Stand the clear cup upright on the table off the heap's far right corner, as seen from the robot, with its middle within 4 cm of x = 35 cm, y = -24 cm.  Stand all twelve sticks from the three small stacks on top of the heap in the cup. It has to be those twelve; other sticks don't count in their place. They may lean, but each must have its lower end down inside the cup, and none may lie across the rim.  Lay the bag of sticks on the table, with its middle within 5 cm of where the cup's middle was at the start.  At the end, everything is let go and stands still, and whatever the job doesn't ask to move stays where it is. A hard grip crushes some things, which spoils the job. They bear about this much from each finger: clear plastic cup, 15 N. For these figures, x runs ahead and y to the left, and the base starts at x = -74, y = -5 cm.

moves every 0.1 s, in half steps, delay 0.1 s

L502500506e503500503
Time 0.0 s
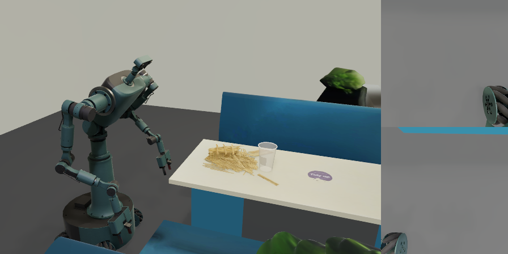C519 R412800636522597491465499406086e330699657 L458801833523597492467500406086e384692864 E500542

L508500523e508500512
R496500499 L518496542504498501500e517500526
L527492561507496502500e526498540
L538486576505496503500e535496554
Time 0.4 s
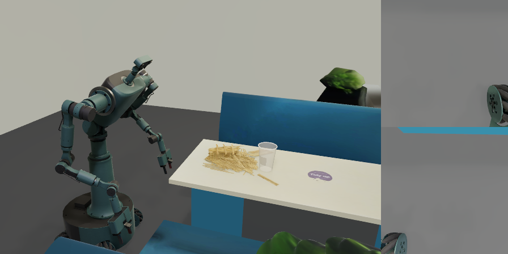C519 R412800636522597491465499406086e330699657 L460800839522597493467501406086e386691869 E500542

L551478588507496502500e544492563
L562468595507496502500e554486573
L571456598507498502500e562478578
L581444597509498501500e572472581
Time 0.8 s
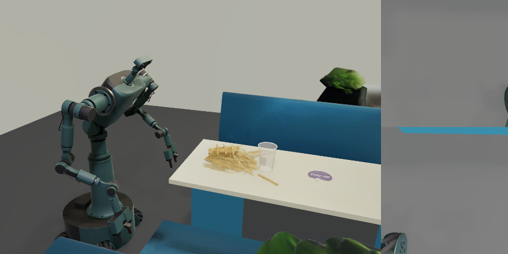C519 R412800636522597491465499406086e330699657 L471794858520598498469504405086e396688883 E500542

L592430591507498502500e581462583
L600416583506500500500e588452580
L605402568506504498500e593442576
L604390552504506501500e600430570
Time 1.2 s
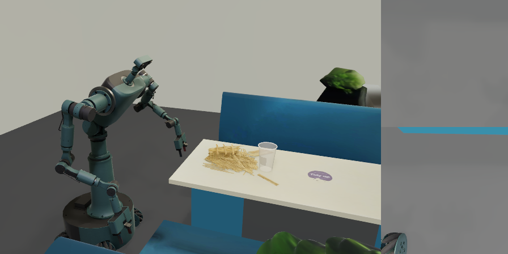C519 R412800636522597491465499406086e330699657 L490778876519598502468508405086e414679901 E500542

L600380534504506501500e603422560
L594370515504510501500e603412550
L584366499503512503500e604404539
L572366482504514505500e602398527
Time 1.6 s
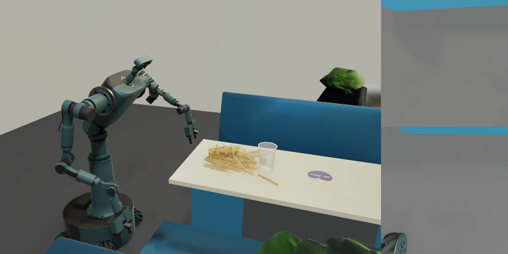C519 R412800636522597491466499406086e330699657 L510752881517599504462510408086e436661913 E500542

L557366468506518504500e596394514
L541370459506520506500e587392502
L525378454507520508500e582392492
L511386450509520508500e572392482
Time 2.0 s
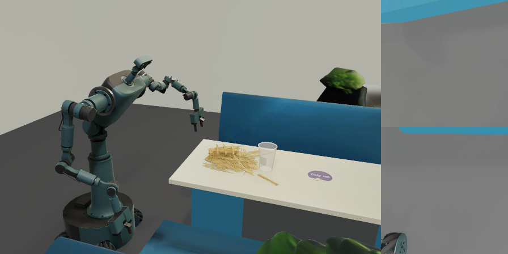C519 R412800636522597491466499406086e331699657 L520724873511599505448511415086e456638916 E500542

L496396451511520509500e563398475
L485408455512520511500e555406469
L478420459512518511500e547410465
L478424465513516508500e537420464
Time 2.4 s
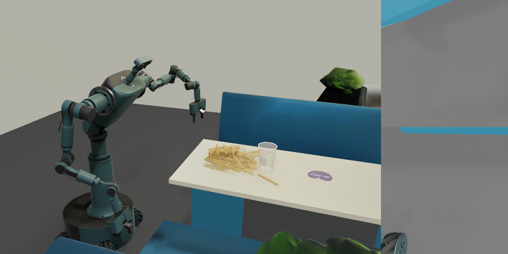C519 R412800636522597491466499406086e330699657 L517703862504599512434512426086e470617910 E500543

L475440470513514508500e530434464
L475452477511512507500e523444467
L478462484508510506500e514456474
L488472489506506504500e509470482
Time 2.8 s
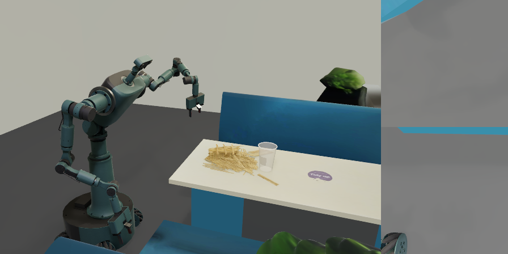C519 R412800636522597491465499406086e330699657 L510691857499598522425513435086e476603903 E500543

L496484493e505484490
L501494497e501494497
L506498498
L506498498
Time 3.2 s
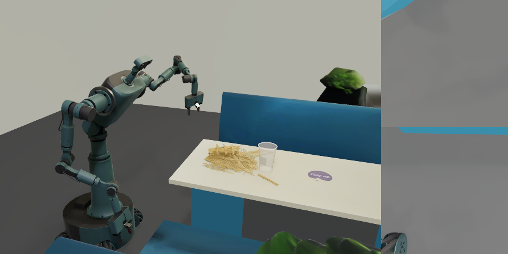C519 R412800636522597491465499406086e330699657 L508688856497597524423513437086e477599900 E500543

L504498501
L506498500
L506498498
hold
R501500496e499500496
R503494484501504496500e494496487
R504486467501510489500e483492474
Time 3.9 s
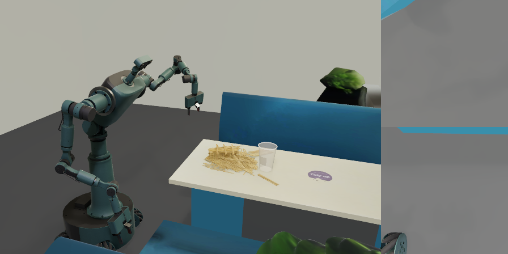C519 R412799635522597491465500406086e330698656 L508688856497597524424513437086e477599900 E500543

R505478452502514487500e476488462
R509468440502516482500e473482450
R514456430503518478500e465474440
R515444425504518475500e461466429
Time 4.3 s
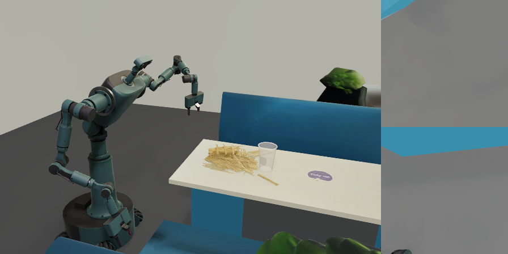C519 R414793624533594490454506411086e325695647 L508688856497597524424513437086e477599900 E500543

R519430424507520472500e461456420
R524416427511520471500e460446414
R528402433515518470500e463436409
R530388446521516468500e464424407
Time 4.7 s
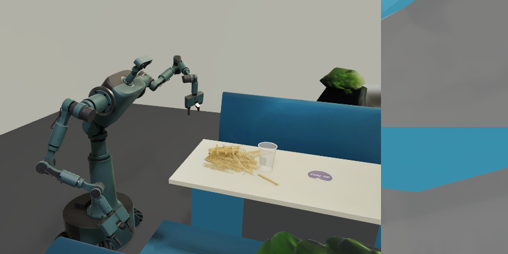C519 R420776608552585490444525421086e316685630 L508688856497597524424513437086e477599900 E500543

R535376461527514468500e470412405
R537368479530512469500e481402405
R535362499535510471500e488390407
R534360518542506475500e500382411
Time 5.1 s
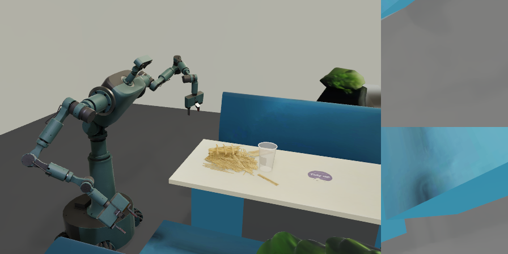C519 R428748602571570501446555437086e311665610 L508688856497597524424513437086e477599900 E500543

R532360533548504480500e514378417
R529362549552504487500e526372426
R524368564554504492500e536374437
R519376576554500497500e549374445
